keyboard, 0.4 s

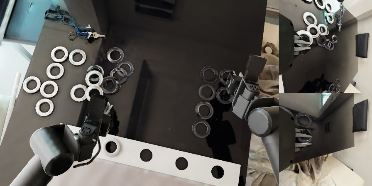R 355 925 308, 17 75 64, 97 0 -25, 22. L -112 921 184, 22 75 62, 94 1 -33, 13. Camera 968, 0 97 25, 100 0 0

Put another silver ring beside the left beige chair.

R> a70 r60 s1 q14 z8 L> a69 r58 w10 q14 x13
